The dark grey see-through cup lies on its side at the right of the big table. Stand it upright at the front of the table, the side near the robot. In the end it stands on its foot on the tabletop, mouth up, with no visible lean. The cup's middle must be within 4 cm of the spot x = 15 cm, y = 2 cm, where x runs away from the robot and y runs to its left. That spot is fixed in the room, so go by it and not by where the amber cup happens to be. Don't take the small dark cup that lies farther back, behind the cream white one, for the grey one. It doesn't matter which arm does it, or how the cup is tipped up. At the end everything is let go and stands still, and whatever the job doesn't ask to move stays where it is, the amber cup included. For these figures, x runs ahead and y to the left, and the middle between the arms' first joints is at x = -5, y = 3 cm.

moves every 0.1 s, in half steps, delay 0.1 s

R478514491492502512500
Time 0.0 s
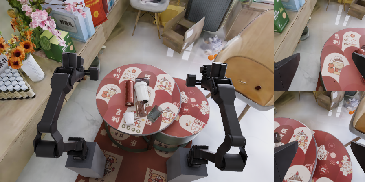C556 R587668385505563578600500493087 L434667396507564577600499492087

R458526481483506521500
R428544468469512534500
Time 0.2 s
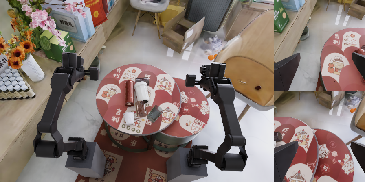C556 R583670383502567574599506492087 L434667396507564577600499492087

R404558459458514541500
R397564454451518537500
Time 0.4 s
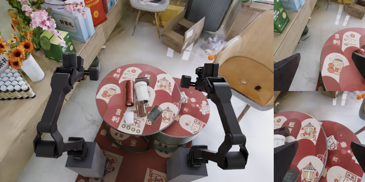C556 R576674380498574567598514487087 L434667396507564577600499492087

R399564454450520531500
R399564454453522522500
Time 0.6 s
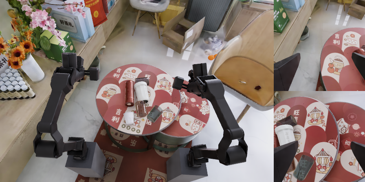C556 R566681375492584553595523478087 L434667396507564577600499492087

R401568456452524516500
R401572456455524508500
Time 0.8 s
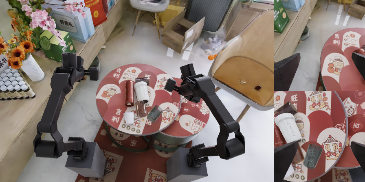C556 R553689369490593535590524464087 L434667396507564577600499492087

R408574459457524499500
R410580458460524492500
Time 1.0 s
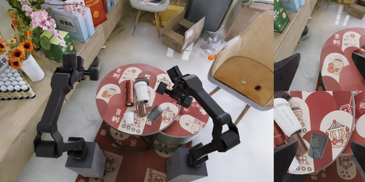C556 R546694365491596525587520455087 L434667396507564577600499492087

R414582460463526488500
R430568469474522488500
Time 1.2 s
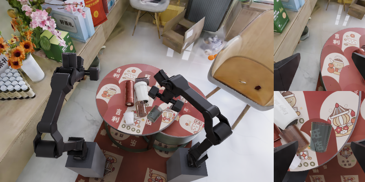C556 R535705360498600509583507444087 L434667396507564577600499492087

R450550478482516489500
R476524492493508493500
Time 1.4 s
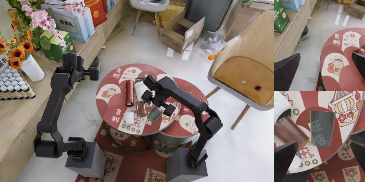C556 R529710358502600503579500439087 L434667396507564577600499492087

R491508497
hold
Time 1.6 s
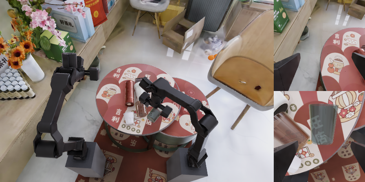C556 R528711357504600501578498438087 L434667396507564577600499492087

hold
hold
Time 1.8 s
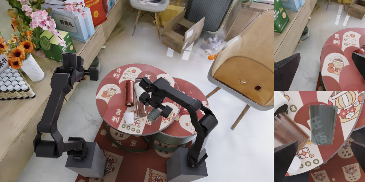C556 R528711357504600501578498438087 L434667396507564577600499492087

hold
R505510505498500511500
R514520510495500519500
R521534515493498532500
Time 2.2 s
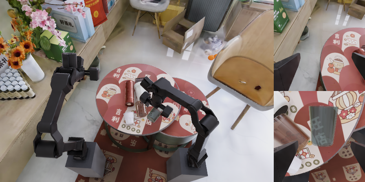C556 R530713358498600500578502438087 L434667396507564577600499492087

R525544516492496538500
R517556519488496535500
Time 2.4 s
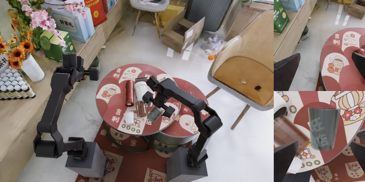C556 R532716359489599498578508438087 L434667396507564577600499492087

R507566517485494529500
R500562514485494519500
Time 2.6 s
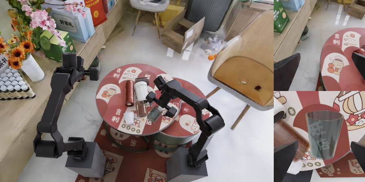C556 R533722361477597493578514439087 L434667396507564577600499492087

R498550511486496513500
R495532509491498508500
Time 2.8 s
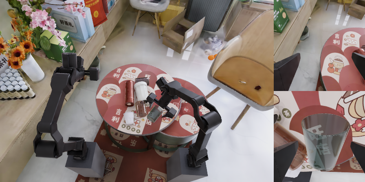C556 R533729363471595487578515439087 L434667396507564577600499492087

R497522505495498507500
R498510502
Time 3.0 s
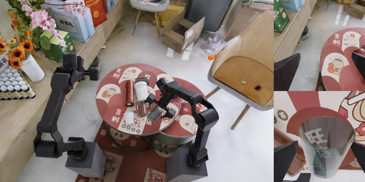C556 R533731363469594485578516439087 L434667396507564577600499492087

R498504500
hold
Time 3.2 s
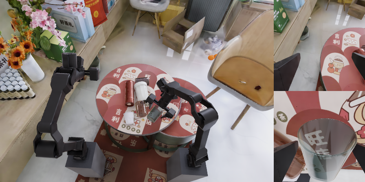C556 R533731363468594484578516439087 L434667396507564577600499492087

hold
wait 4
R500500500500502500460
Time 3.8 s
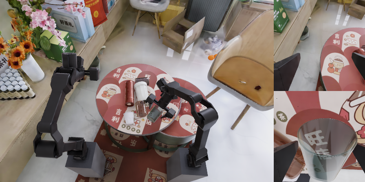C556 R533732363468594484578516439087 L434667396507564577600499492087

R500500500500500500460
R500500500500500500460
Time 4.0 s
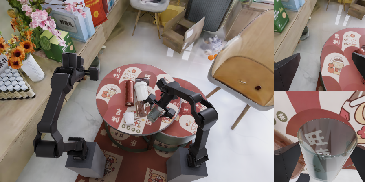C556 R533732363468594485578516439062 L434667396507564577600499492087

R502500500500500500460
R500498500500500500460
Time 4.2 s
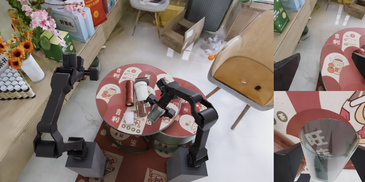C556 R533732363468594485578516439061 L434667396507564577600499492087

R500500498498500498460
R507486495506498501490
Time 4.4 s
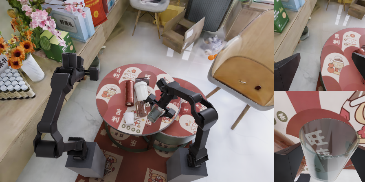C556 R533732363468594484578516439061 L434667396507564577600499492087

R513476492512494502490
R509468490527482506490
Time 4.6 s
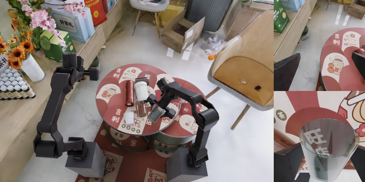C556 R534729362468594487579519441061 L434667396507564577600499492087

R500466488536470508490
R487464486550458510490
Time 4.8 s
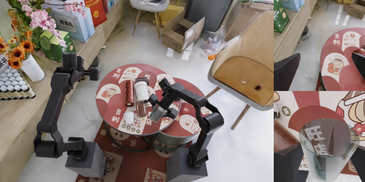C556 R534726361466594496583528452061 L434667396507564577600499492087

R482464487560450508490
R477468486564450506490
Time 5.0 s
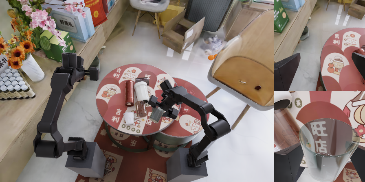C556 R533723360462592508588538473061 L434667396507564577600499492087

R477468486563452504490
R473472482565454501490
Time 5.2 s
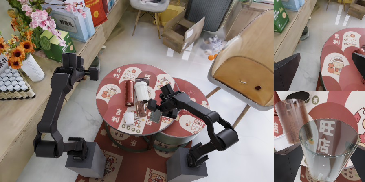C556 R531720358458588522590543497061 L434667396507564577600499492087

R470476479565454499490
R463482474565456499490
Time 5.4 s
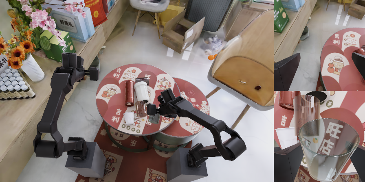C556 R528717356453582534588541522061 L434667396507564577600499492087

R459486472565458501490
R452494466567460501490
